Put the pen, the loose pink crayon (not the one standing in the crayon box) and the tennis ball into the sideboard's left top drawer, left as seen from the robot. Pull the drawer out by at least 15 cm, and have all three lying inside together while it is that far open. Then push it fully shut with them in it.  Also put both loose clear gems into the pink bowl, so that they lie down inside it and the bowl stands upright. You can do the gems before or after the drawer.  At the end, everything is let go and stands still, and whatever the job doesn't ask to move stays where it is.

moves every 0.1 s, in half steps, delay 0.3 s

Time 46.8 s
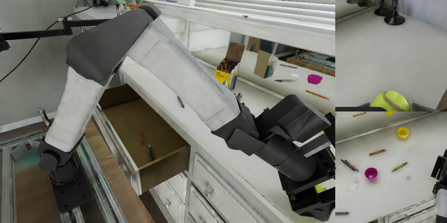C535 R578596305583552479476500403060

R500498500500500500460
R500498500500500500460
R497478503
R495458507
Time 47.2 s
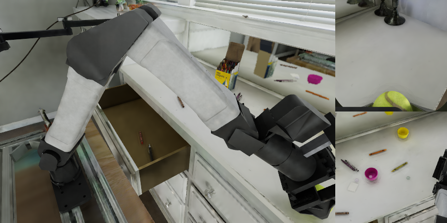C535 R578596305583552479476500403059

R485436516
R475418526
R481410527499500490490
R487408527498502486490
R495420522498502486490
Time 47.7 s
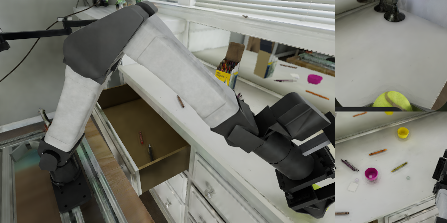C535 R574596305580557480476499403059

R497438515499502490490
R498452510501504492490
R498456507501504492490
R501452507499504490490
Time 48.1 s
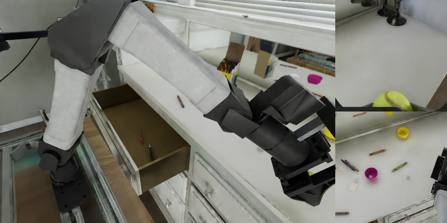C535 R573590308581554480477499403059

R501452507501502489490
R504454507501502492490
R502466506502502493490
R503484503
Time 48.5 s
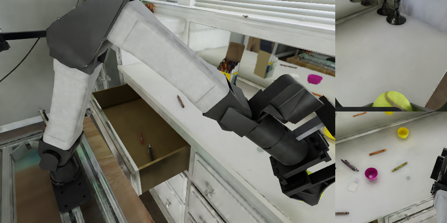C535 R572588308581554479476499403059

R504496502
hold
hold
hold
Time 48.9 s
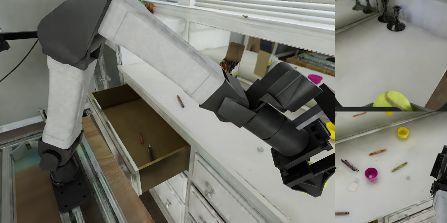C535 R572584309583552479475500403059

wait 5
R504498499
hold
hold
hold
hold
R500504500
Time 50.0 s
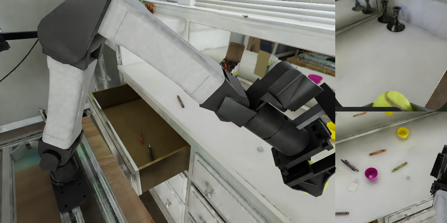C535 R573584309583551479475500403059

R500506500
R480506525498494504490
R456504551498490507490
R422504590498482513490
R393502615497478515490
R385494624496476514490
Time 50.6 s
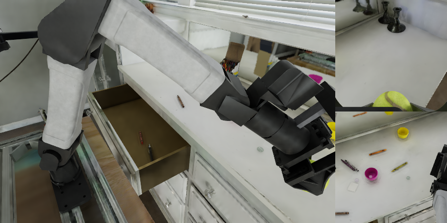C535 R572584312583552480477500403059

R384494623495476512490
R382500617496478514490
R381506613496480517490
R382510611496480517490
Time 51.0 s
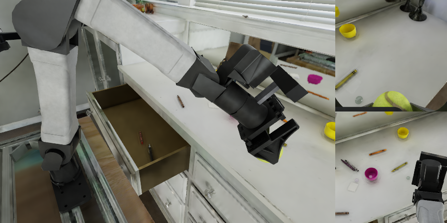C535 R556583334580559493493497400059

R384510610497482515490
R384510610497482515490
R382510609497484515490
R383512606497484515490
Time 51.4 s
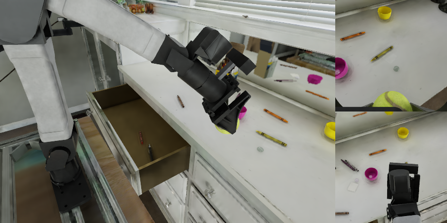C535 R537582356575566504510495401059

R381510601497486515490
R379506596499486514490
R382496593501486510490
R381484589504486507490
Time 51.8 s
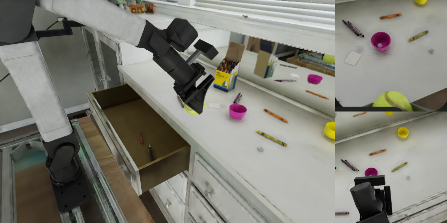C535 R517583377565575513526494404059

R377478584507486508490
R371482576508488509490
R368486573508488509490
R372506572508490509490
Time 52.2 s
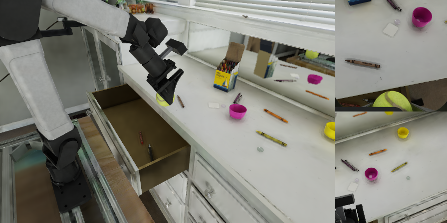C535 R494585393555581518541493409059

R381526573506492510490
R401566566502496509490
R419602559497500508490
R442628549495504507490
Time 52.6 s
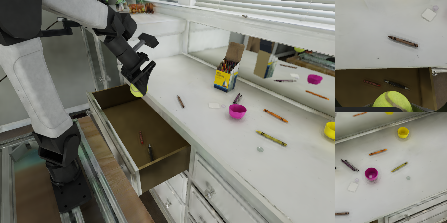C535 R470583406548583528553498415059

R459644535493506504490
R469656522489508502490
R468664512486508502490
R468662509487506500490
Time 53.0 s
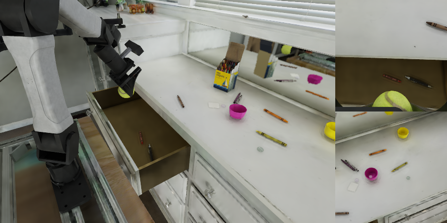C535 R459598421544583534556504417059

R469658510487506500490
R471654512489506499490
R473650523492506499490
R475634535
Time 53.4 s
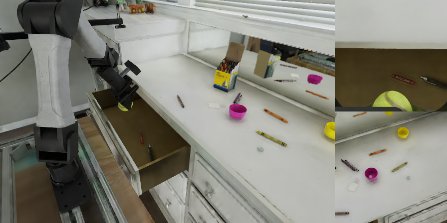C535 R453621428544584531555502417059

R476624539
R484596524
R489572509
R496546498
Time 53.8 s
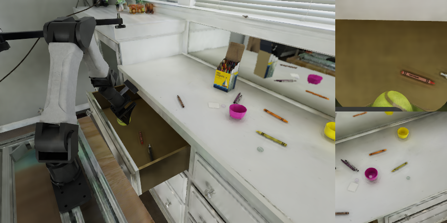C535 R448644434544585528554500416059

R502534499
R502526493499502498516
R502524487497502497516
R501524483496502498515
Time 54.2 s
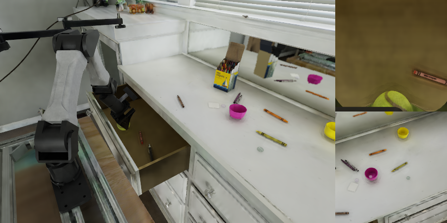C535 R446651437544585528554500416059

R503524482
R503524482
R503524482
R501522483494500500500
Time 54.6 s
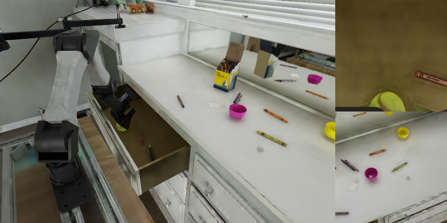C535 R446651438544585529553501416074

R501516486
R501508489
R501504492
R501502492
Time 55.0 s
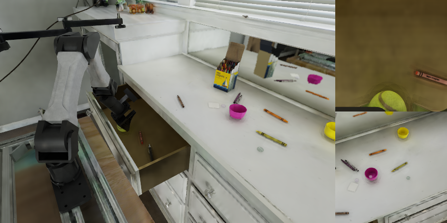C535 R446654437545585528553499415074

R501504492
R501504492
R501504492
R501504492
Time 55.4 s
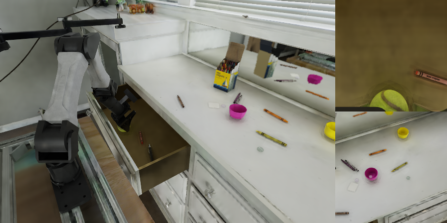C535 R446654437545585528553500415074

R500502494
hold
hold
hold
R494468500502500496500
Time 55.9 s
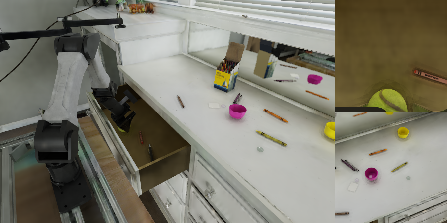C535 R446654436545585527553499415074

R489436499503500495500
R481390503506500492493
R475340524516502489493
R469310547528502487492
R462306548532502485500
R430338529536496474483
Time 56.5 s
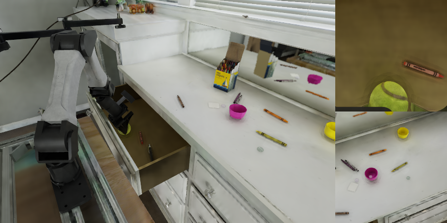C535 R444647430547585521554491417065

R400370512540490466490
R367406495541484459480
R358426488546482455490
R368448497547486457479
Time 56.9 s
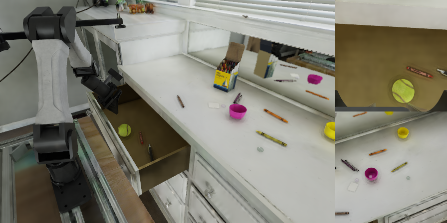C535 R432623434555575537559496419042

R380464511550488460492
R417516532539496472486
R445558547527502482500
R470580557519506492491
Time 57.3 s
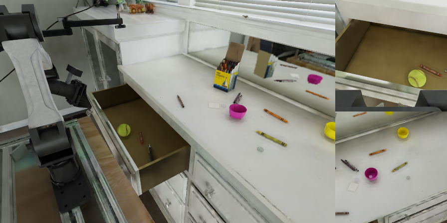C535 R405618430561553559571495430011

R471584562516504497500
R484568564513502500493
R503554566510502499500
R532524562506504498500
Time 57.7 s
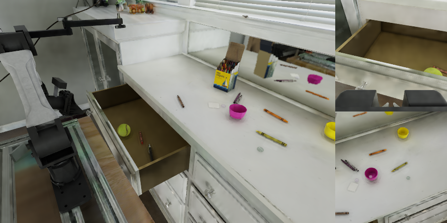C535 R398634436565541564572496430000

R556504560502504496500
R576492564
R586492563498500494500
R605502558489498493500
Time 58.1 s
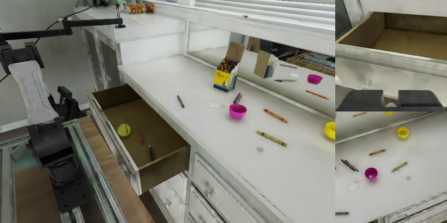C535 R400642444565538565570501429000

R630506563488500492500
R654506576489504493500
R672504581489506493500
R674504583490506495500
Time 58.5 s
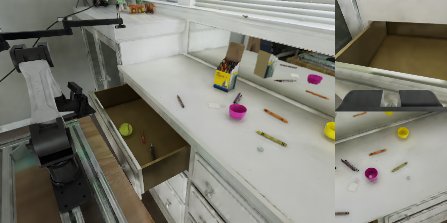C535 R408640454563537568573503431000

R668504580491506492500
R651504568491504492500
R634504559489502491500
R599502545493500492500
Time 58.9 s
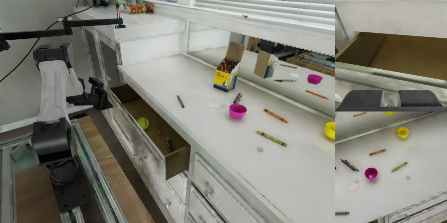C535 R430640468564538567571505430000

R568500536495498494500
R542498527
R523494530
R517490533
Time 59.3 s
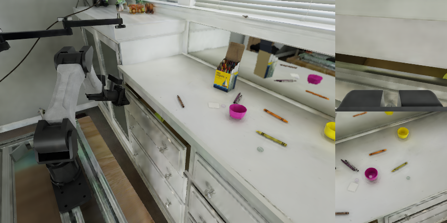C535 R449642474568538563568499427000

R520490533
R519492526
R518492524
R518490521
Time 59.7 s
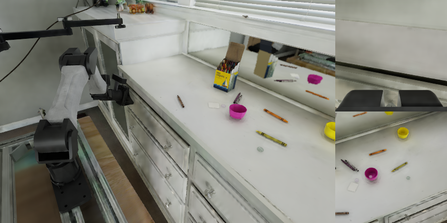C535 R451642476567538564570497428000

R518490521
R520490520
R520490520
R518490518
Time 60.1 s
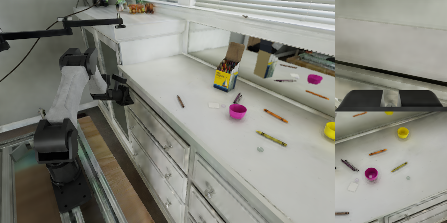C535 R451642477566539564570497429000

R513490515
R512490514
R512490514
R494484490504502505514
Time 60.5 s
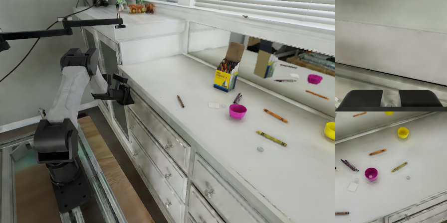C535 R452642477566539564571497429000

R474478467501502507506
R449462425497502508506
R426434398498502510500
R436378404503500513508
R454340418509500516500
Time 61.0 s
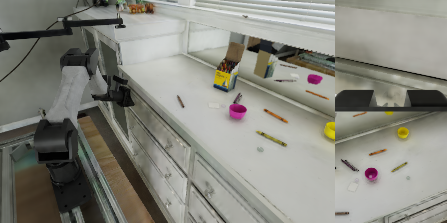C535 R451646470566544561570494429000

R495320430510500518506
R525324434508500519505
R541340428503498519506
R545354420497496518500
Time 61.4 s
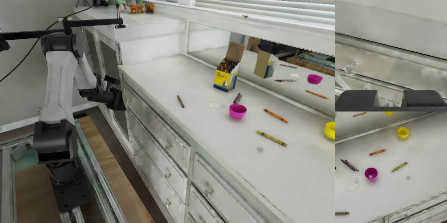C535 R445631451563552558571492431008

R542362417497496518506
R543364418497494518500
R564382424499504514506
R586400429502514511500
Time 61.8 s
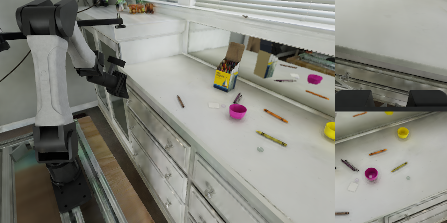C535 R455608438559560554570495429015

R611436436501530507506
R626454447504540505500
R635458464508546501506
R640458473510552499500
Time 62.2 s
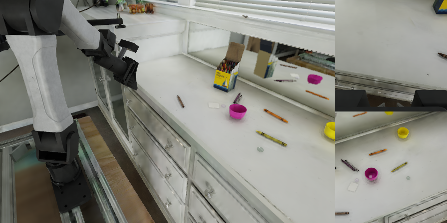C535 R471593425560567545562496422021

R643470473507556499506
R646482467504558499500
R648484463505560496506
R649480465506562495500
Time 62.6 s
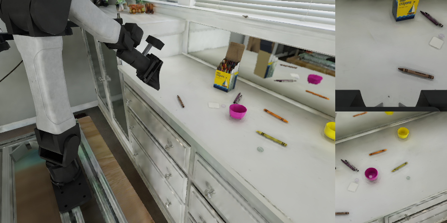C535 R496589418569567527539498408027

R649478465506562495506
R647478466508562493500
R634492469506552492500
R621504475506544492500
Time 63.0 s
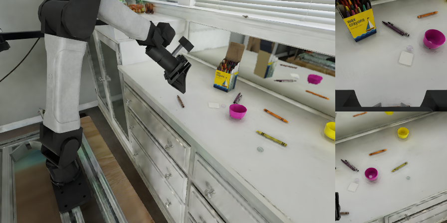C535 R521589412573569502507496400034

R581518484505528493500
R552524493503516495500
R521512500502508493500
R511496509502504493500
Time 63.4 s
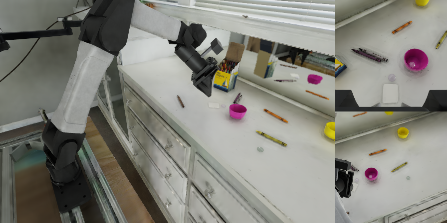C535 R543591406572568485482497402036

R503486510502502493500
R502486509502502493500
R501488507503502495500
R501488507502502496500
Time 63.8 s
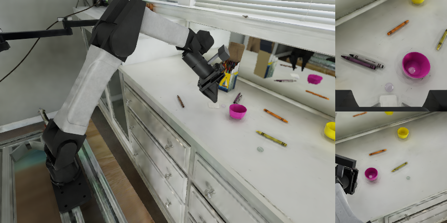C535 R545594405572568484480497402036

R500490506
R498490507
R497494503
R497498500
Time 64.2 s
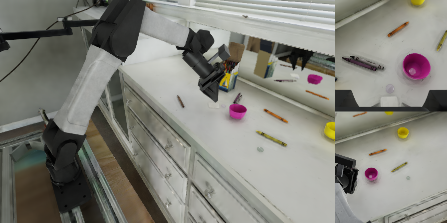C535 R546593406572567484479498402036

hold
hold
hold
hold
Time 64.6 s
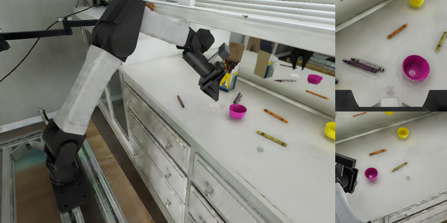C535 R546593405573567483478498402036

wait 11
R510502499
R521508500
R530512498
R534522500
R533538493
R532546488
R528546487
R523538490
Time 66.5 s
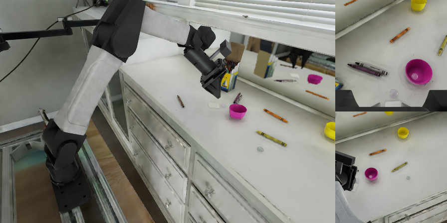C535 R549591407574565484479501402036

R520534493
R519534494
R515536493
R513540491
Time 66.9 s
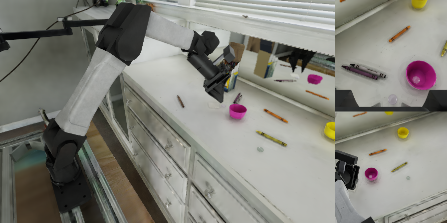C535 R551594406574566484479500402036

R513538491
R512538490
R511538488
R511536488
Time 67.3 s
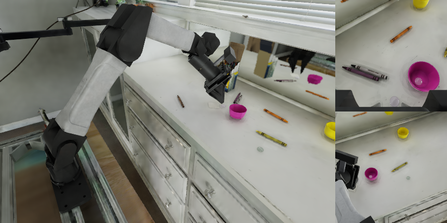C535 R552595407574565485479501402036

R508534488
R508534488
R508534488
R508534488
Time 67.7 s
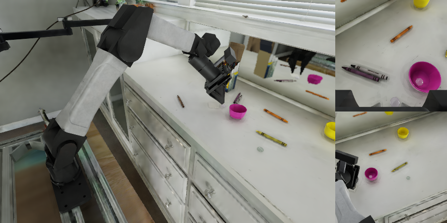C535 R553596406574565485479501402036

R505532488495500504500
R502520493
R499508498
R496504498
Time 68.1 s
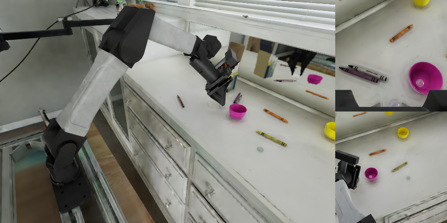C535 R554599405573566484479499402036

R496504498
R496504498
R496504498
hold
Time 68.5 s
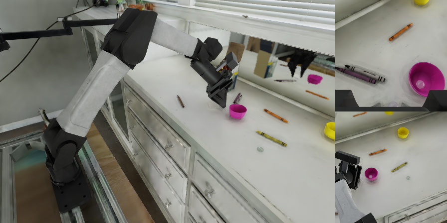C535 R554600405573566484479499402036

hold
hold
R497500500500500500464
R497500500500500500464
R496500498498500501479
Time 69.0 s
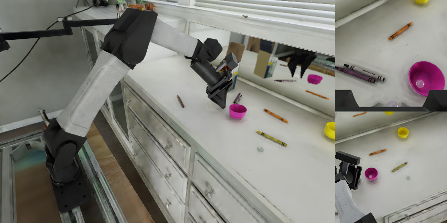C535 R554600405573566484479499402036

R496500495498500501485
R497500497498500501485
R497500497498500501485
R497472497
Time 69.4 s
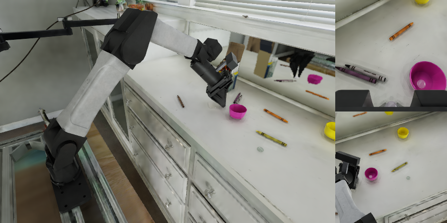C535 R554600405573566484479500402015

R497446497
R505416490500488503490
R518388490504476502490
R531388484510460502490
R544388478514452501490
R543402474515442503490
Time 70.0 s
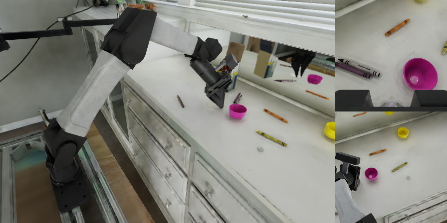C535 R551600402568571482484490402015

R529432470509436508490
R521458472506432513490
R516468476506430513490
R514464483508438509490
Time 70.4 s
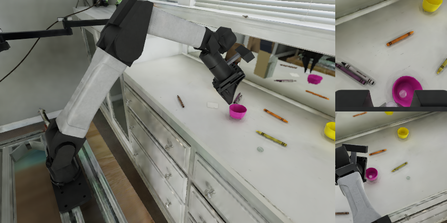C535 R557591394565576500506495400015

R518456490508444503490
R521450506510462497490
R524446519511476491490
R522450523509486489490
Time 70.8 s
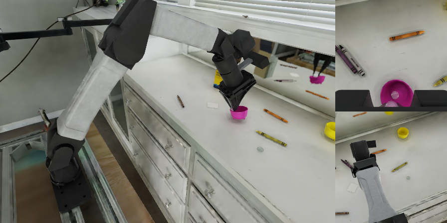C535 R557594386552584516533497406015

R520458517507492489490
R521462516507494489490
R523462515507496489490
R520468512507498489490
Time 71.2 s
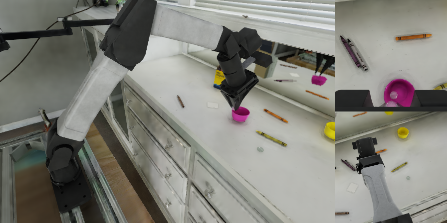C535 R557591387549584522542499409015

R511480507505500493490
R504492502
R503494500
R503494500
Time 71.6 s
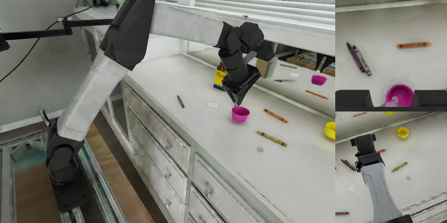C535 R560588389552581525544500410015

R502494499
R502496499
R499496498
R499496498
